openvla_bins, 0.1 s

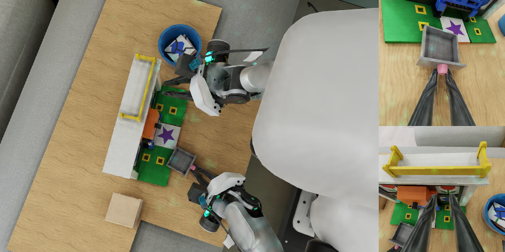R -37 -72 789, -85 1 53, 16 -95 27, 16. L 15 94 908, -61 -49 62, 43 -86 -26, 10. Camera 955, 0 -18 -98

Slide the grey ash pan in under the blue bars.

127 125 124 126 131 127 104 127 123 129 128 127 123 0
